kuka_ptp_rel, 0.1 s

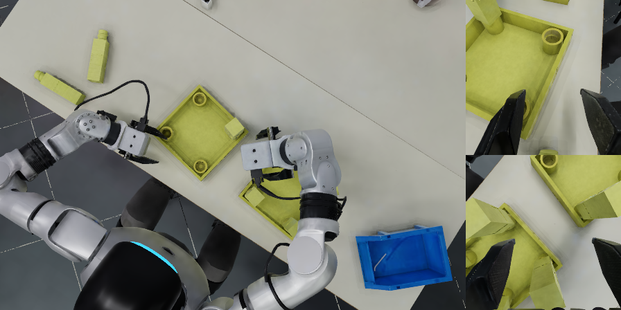R joints -107 -43 111 32 52 -20 79, 297 -51 149, -28 32 -90, 74 68 1, 71. L joints 12 73 -4 -19 -32 4 -53, 187 151 65, 20 -75 -63, -97 -23 -3, 51. Camera 228 -22 1043, 4 3 -100, 55 -83 0

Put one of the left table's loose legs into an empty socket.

R: PTP_REL {A1 1.15, A2 3.83, A3 -1.05, A4 4.87, A5 2.08, A6 1.97, A7 1.18}
R: GRIP(72.2)
L: PTP_REL {A1 0.35, A2 2.05, A3 1.13, A4 2.77, A5 0.53, A6 -1.02, A7 -2.54}
L: GRIP(50.0)
